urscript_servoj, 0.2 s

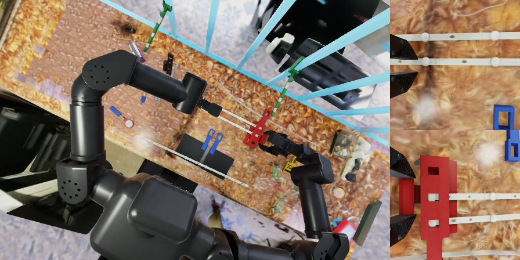R joints 88 -110 -67 -96 -25 10 58, 422 -308 15, -3 35 -94, 100 7 0, 56. L joints -108 26 -117 -109 79 66 -14, 385 98 32, -1 1 -100, -100 -8 1, 19. Camera 295 32 996, -1 -1 -100, 52 -86 0
servoj([1.5296, -1.9213, -1.1720, -1.6815, -0.4446, 0.1664, 1.0141]) # right
rq_move(116) # right
servoj([-1.8766, 0.4497, -2.0340, -1.9001, 1.3840, 1.1541, -0.2358]) # left
rq_move(207) # left

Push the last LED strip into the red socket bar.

rq_move(219) # right
servoj([-1.9381, 0.4680, -1.9707, -1.9680, 1.4920, 1.2163, -0.1798]) # left
rq_move(206) # left
